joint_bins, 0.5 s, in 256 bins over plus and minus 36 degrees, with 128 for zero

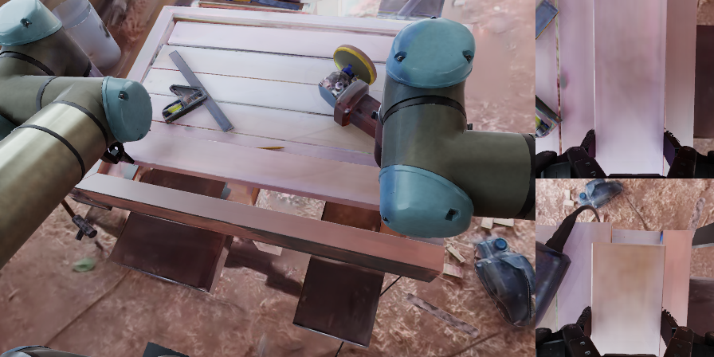R joints 98 -91 113 -112 -91 -83, 432 -60 175, 0 -2 -100, -100 -2 0, 70. L joints 98 -92 116 -114 -91 -83, 421 438 163, 0 -2 -100, -100 -2 0, 70. Camera 152 -27 768, 38 26 -89, 29 -94 -16

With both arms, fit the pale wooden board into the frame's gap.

128 126 133 124 128 128 88 128 127 133 124 128 128 86
